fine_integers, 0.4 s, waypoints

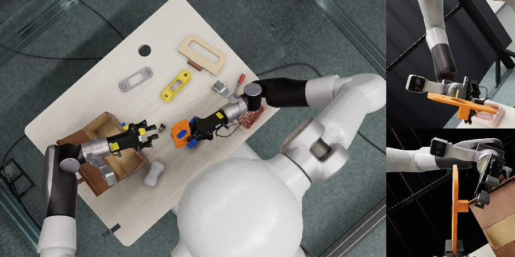R 224 -43 250, 17 95 24, 85 -2 -52, 4. L 309 30 278, -41 -89 -17, -67 43 -61, 26. Camera 182 -22 1421, 5 -4 -100, -67 -74 0
22441,-4320,24991,-12804,-5601,-9982,384,30876,3025,27772,4556,-18854,12774,2611

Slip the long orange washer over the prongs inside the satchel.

21679,-5077,26133,-12756,-3548,-9011,0,30891,3036,27786,4625,-18752,12838,2680
